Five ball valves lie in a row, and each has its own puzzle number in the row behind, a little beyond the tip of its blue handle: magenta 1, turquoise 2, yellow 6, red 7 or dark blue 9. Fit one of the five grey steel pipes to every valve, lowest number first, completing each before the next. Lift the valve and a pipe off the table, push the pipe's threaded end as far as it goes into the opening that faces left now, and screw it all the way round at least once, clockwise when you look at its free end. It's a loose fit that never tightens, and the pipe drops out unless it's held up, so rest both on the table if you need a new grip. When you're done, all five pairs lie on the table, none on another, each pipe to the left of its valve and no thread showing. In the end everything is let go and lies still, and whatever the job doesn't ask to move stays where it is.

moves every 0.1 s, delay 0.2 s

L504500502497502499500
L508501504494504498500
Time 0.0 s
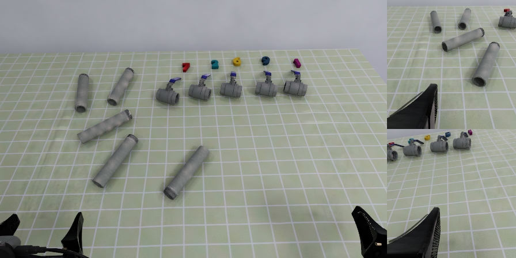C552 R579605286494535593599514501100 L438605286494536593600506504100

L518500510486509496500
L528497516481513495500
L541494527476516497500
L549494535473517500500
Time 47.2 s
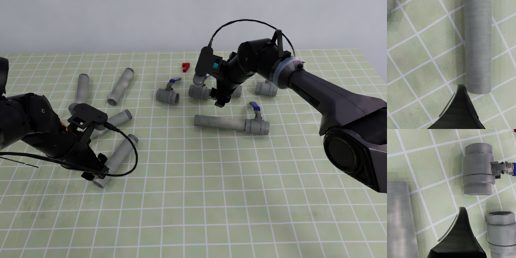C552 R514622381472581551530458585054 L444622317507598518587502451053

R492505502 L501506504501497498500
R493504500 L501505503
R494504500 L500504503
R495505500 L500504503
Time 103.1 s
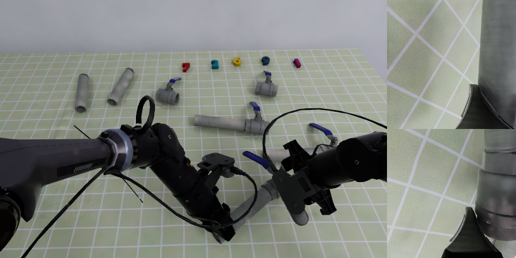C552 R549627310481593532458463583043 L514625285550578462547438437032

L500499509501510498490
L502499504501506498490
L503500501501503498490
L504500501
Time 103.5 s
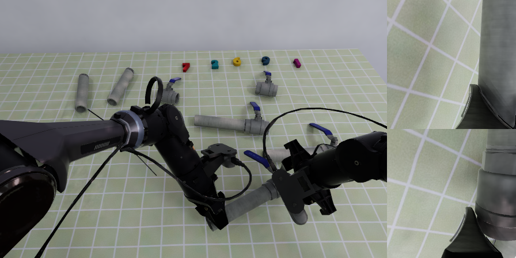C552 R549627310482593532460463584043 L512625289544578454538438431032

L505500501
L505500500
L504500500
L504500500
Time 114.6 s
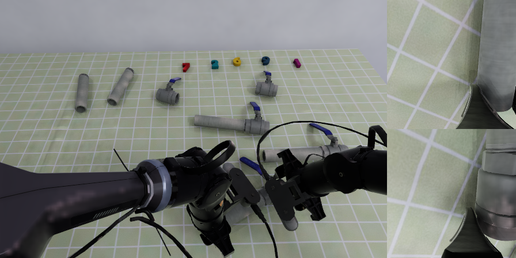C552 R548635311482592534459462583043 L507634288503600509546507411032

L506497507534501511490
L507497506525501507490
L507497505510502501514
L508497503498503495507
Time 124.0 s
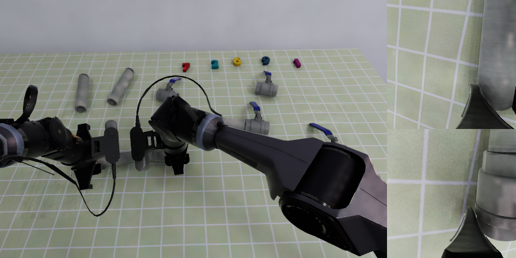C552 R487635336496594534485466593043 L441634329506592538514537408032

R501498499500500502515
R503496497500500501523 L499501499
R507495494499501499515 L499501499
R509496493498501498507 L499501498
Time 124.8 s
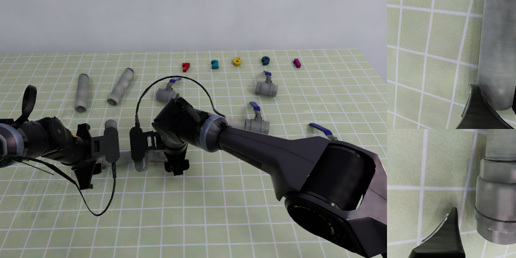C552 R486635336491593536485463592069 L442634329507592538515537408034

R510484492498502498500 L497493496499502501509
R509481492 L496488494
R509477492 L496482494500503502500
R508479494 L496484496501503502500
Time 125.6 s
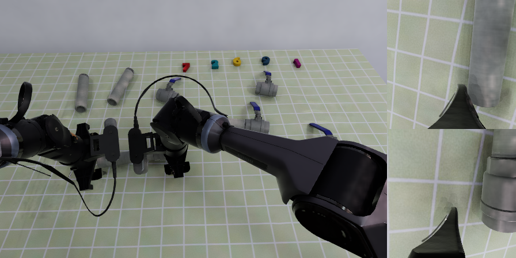C552 R486632333492594534485465592069 L443632327508593536517535408053

R506489499 L495494501501503502500
R504494500 L496495501501503502500
R503498501 L497496501
R502500501 L498497501
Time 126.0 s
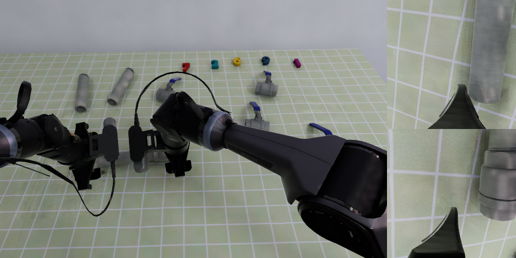C552 R487629332493594534485465593069 L442631327507593537516535408053

L498499501
hold
hold
hold
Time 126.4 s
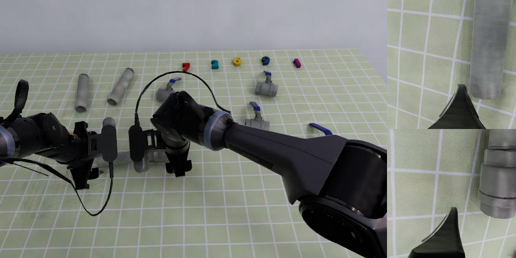C552 R488629332493594534486466593069 L442630327507593537514536408053

hold
R501498500 L500494499
R501495499 L500488497
R502491497 L500478493500498499500
R504488496 L500472490499496498500
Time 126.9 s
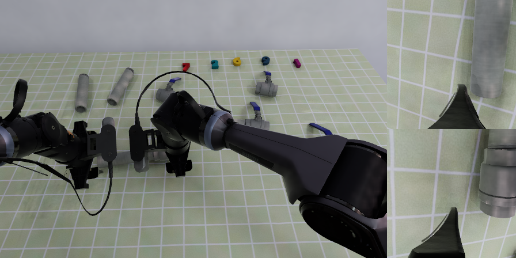C552 R488628332493594534486466593070 L442629327507592537513536408053

R512488495499499499500 L504474496498487494500
R519488494 L508478504497479490500
R531491495497499498500 L515488516496468485500
R538493496496499497500 L520494526496461482500
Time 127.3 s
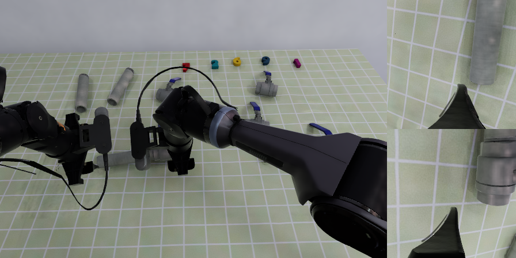C552 R490625331494594534486466593070 L442621326507593537522535409053

R547493496495499498500 L526500533494455479500
R552493495494499498500 L528502537492452477500
R557493494494499499500 L531502539491450476500
R558493493494498499500 L532502541491450476500
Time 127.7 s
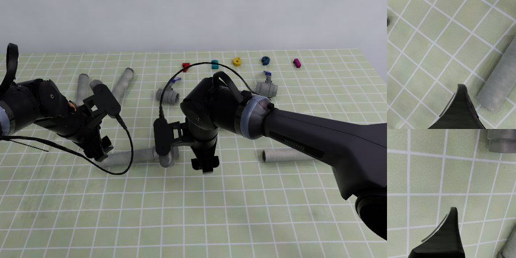C552 R505622329497596528486472595070 L448617336509592538564524427053

R557494492495498500500 L533502541490450476500
R555495492495498500500 L534502541490450477500
R548495493496498501500 L535503540489450477500
R543495493496498501500 L535503540488450477500
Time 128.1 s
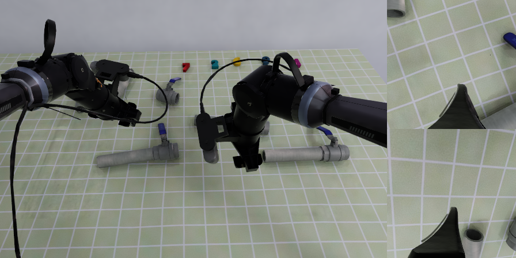C552 R526619326499598520486480597070 L458616351513593536596497473053

R533496494497498502500 L534504539488450477500
R526497494497498501500 L534504537487450477500
R515499496498498501500 L533505534487451478500
R507500497 L531506531487452479500
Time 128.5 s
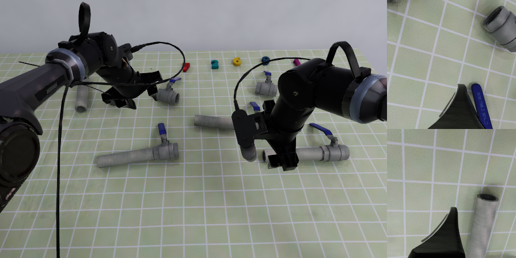C552 R540616324498599516486484598070 L469616366517593533591472531053

R502501498 L527507525488457481500
L523508520488461483500
L518512514491472488500
L514517510493480492500
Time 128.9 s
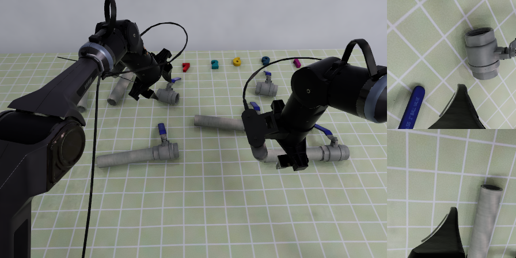C552 R543616323497599515486484598070 L478617377521592532554462575053

L510518506496489496500
L507517504498495499500
L505511502
L504506502
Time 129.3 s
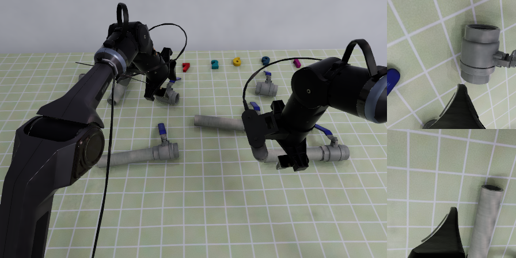C552 R543616323497599515485484598070 L482622381523593530532464588053

L504503501
L503502501
L503503500
L503503500
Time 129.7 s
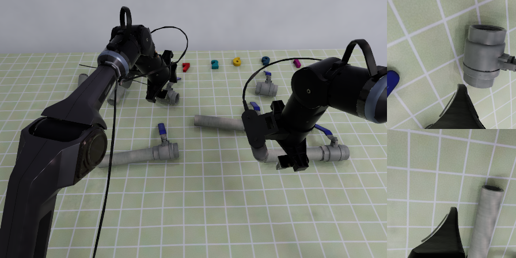C552 R543616323497599515485485598070 L482623381522593530532464588053

L503503500
L502503500
L500503500
L500503500
L499502500
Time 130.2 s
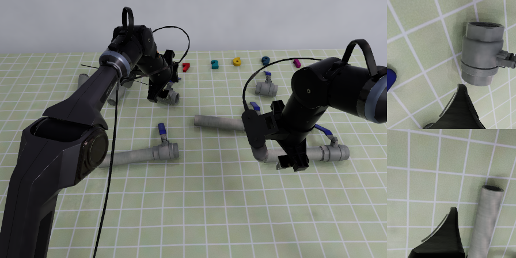C552 R543616323497599515485485598070 L483623382522593530532464587053

L500502500
L500500500
hold
hold
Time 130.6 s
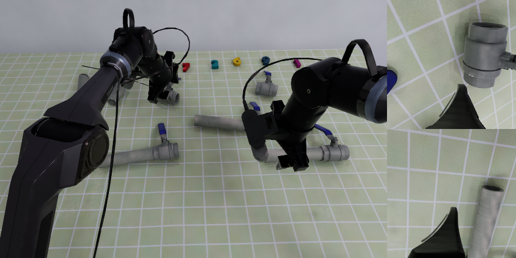C552 R543616323497599515485485598070 L483624381522593530532464588053

L501503501
L502508502500501500500
L504516505500502500500
L506520507500503500500
L507520507501503499500
L507517507501503499500
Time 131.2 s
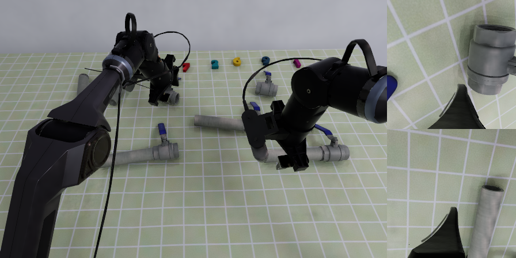C552 R543616323497599515485485598070 L483628382522593529532465588053

L506512506
L505508505
L504503503
L503500502
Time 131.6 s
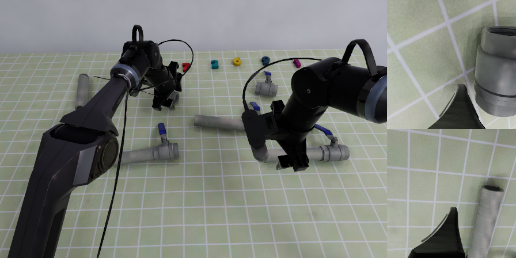C552 R543616323497599515485485598070 L484634384522593529534465587053

L502498500
L502497500
L502497499
L502497499
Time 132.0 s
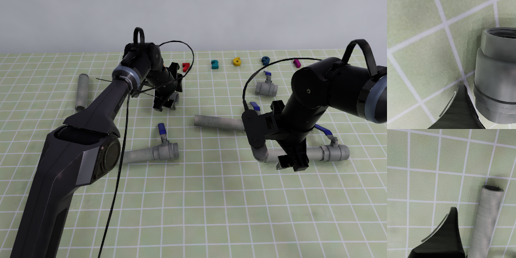C552 R543616323497599515485485598070 L485635385522593529534465587053

L502498499
L501498499
L501498499
hold
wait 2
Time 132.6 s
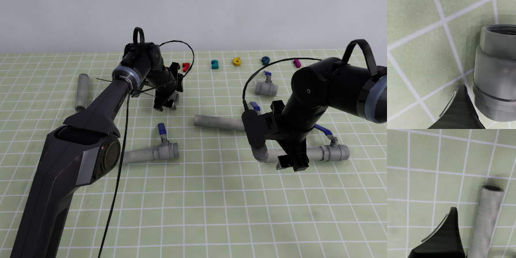C552 R543616323497599515485485598070 L485635385523593529535464587053

hold
hold
L500500500500500500477
L500500500500500500477
L499494499500500500488
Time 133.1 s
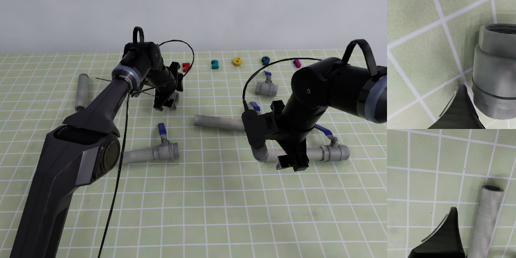C552 R543616323497599515485485598070 L485635384523593529535464587048

L498489499500500500488
L497478497501500500488
L497466496
L500461492503500499490
L504459492505499499490
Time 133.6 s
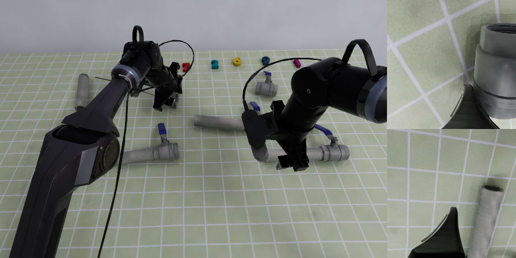C552 R543616323497599515485485598070 L485634383523594527535467587042

L514464482506499498490
L522471473507499498490
L531477454507500499490
L535480442507501499490
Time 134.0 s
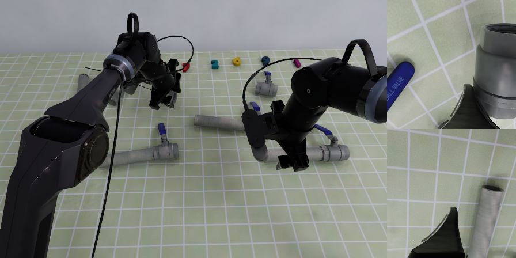C552 R543616323497599515485485598070 L486627375522594524536469588042

L534482431507502499490
L532483426508503498490
L529485428508504497490
L528487431508504496490
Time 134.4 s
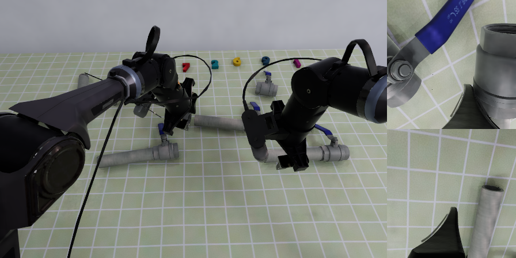C552 R543616323497599515485485598070 L496625351522595523538470588042

L526491444507504496490
L525494454507504496490
L520499473507503496490
L516502487506502496490
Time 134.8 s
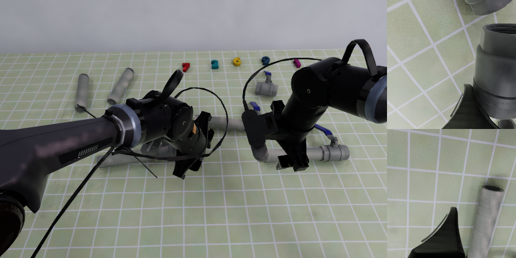C552 R543616323497599515485485598070 L504624324524594523542468585042

L511506500506501496490
L509508506506501496490
L507510509505501497490
L506513508505501498490
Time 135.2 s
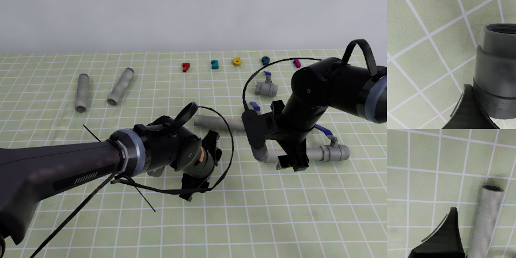C552 R543616323497599515485485598070 L507628317526594524543466584042

L506512508504501498490
L506510508504501498490
L506506508504501498490
L506504507504501498490
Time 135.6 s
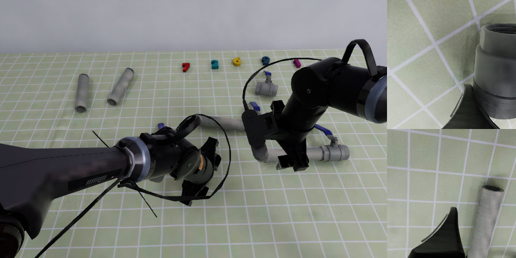C552 R543616323497599515485485598070 L507633317526593525543466583042

L505502507504500498490
L504502506503500498490
L504502505502501499514
L503502504502501499505
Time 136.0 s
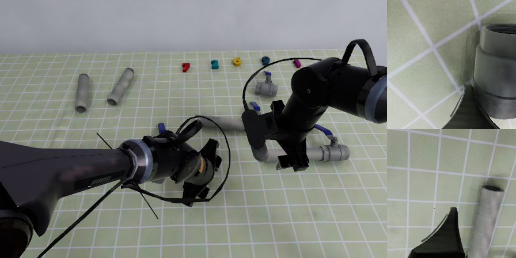C552 R543616323497599515485485598070 L508635318527592527542463583042

L503502504
L502502504
L501503502
L501502502
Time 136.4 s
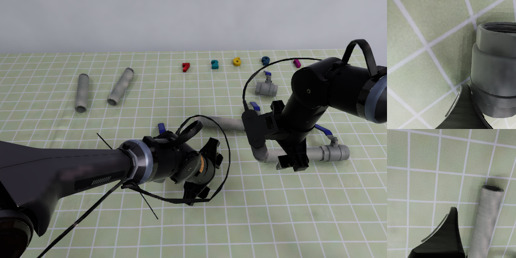C552 R543616323497599515485485598070 L508634318528592528543462582047

hold
L500498501500500500508
L500496501500500500508
L500497500
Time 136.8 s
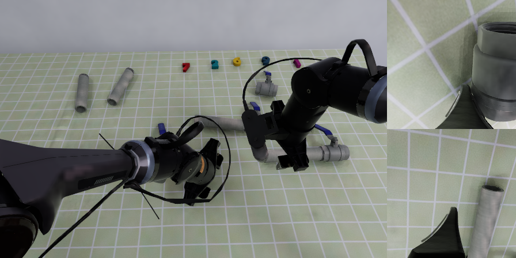C552 R543616323497599515485485598070 L509635318528592528543462582049

L499498499
L499498500
L499498499
L499498499
L500498499
L499498499
hold
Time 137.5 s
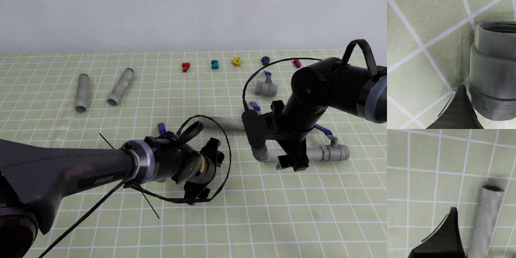C552 R543616323497599515485485598070 L509635319528592529543461582055

hold
hold
hold
hold
